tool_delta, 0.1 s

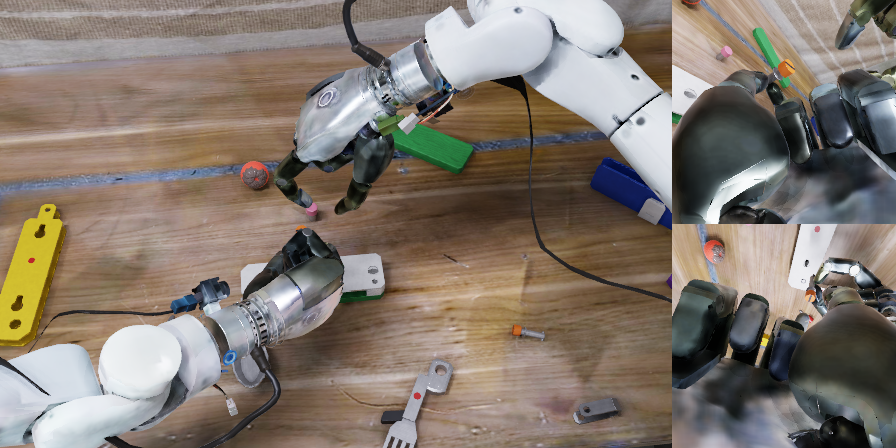R -13 676 500, -7 98 -19, 95 1 -32, 26, tips -9 -141 244, -9 -176 245, 5 -144 145, 30 -140 147, 46 -147 132. L -37 757 494, -5 23 97, 99 -10 8, 3, tips -40 158 227, -40 170 226, -22 150 141, 1 149 140, 15 160 128. Camera 881, 0 82 57, 100 0 0

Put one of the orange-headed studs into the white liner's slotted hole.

R498498509499499499499l500500500 L499509496499503505497t500500500
